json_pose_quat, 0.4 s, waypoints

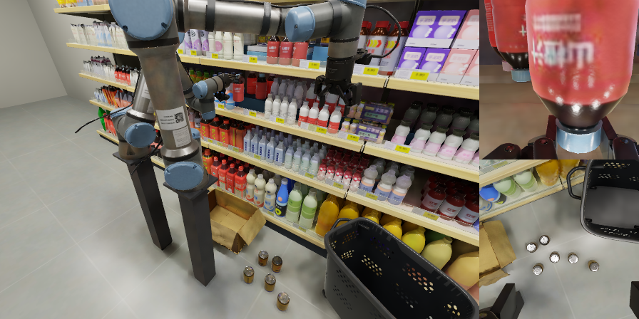R 283 -630 1052, 16 -6 -99, -34 -94 0, 88. L 586 -22 1045, 100 -4 7, 4 100 0, 33. Camera -455 -775 1298, 69 49 -54, 58 -81 0
{"right": {"position": [0.283, -0.630, 1.052], "rotation": [0.013, 0.981, -0.173, 0.084], "gripper": 0.088}, "left": {"position": [0.586, -0.022, 1.045], "rotation": [0.730, 0.016, 0.683, -0.016], "gripper": 0.033}}

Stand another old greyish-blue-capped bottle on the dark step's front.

{"right": {"rotation": [0.014, 0.981, -0.173, 0.086], "gripper": 0.087}, "left": {"position": [0.699, -0.023, 1.046], "rotation": [0.731, 0.006, 0.683, -0.006], "gripper": 0.000}}
